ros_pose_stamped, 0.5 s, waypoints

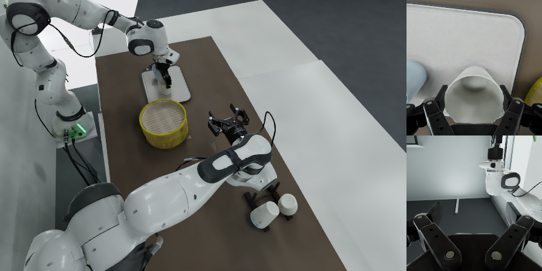R 650 -30 298, -9 100 0, -100 -9 1, 88. L 511 392 90, 2 1 -100, 9 -100 -1, 76. Camera 396 -576 1003, 18 53 -83, 95 -32 0
right_pose: {position: {x: 0.6498, y: -0.0304, z: 0.2978}, orientation: {x: -0.521, y: 0.478, z: 0.524, w: 0.475}}
right_gripper: {position: 0.0881}
left_pose: {position: {x: 0.5108, y: 0.3922, z: 0.0898}, orientation: {x: -0.999, y: -0.045, z: -0.009, w: 0.003}}
left_gripper: {position: 0.0758}

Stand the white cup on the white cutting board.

right_pose: {position: {x: 0.6499, y: -0.0305, z: 0.2978}, orientation: {x: -0.521, y: 0.479, z: 0.523, w: 0.475}}
right_gripper: {position: 0.0886}
left_pose: {position: {x: 0.5109, y: 0.3924, z: 0.0776}, orientation: {x: -0.999, y: -0.045, z: -0.010, w: 0.005}}
left_gripper: {position: 0.0886}
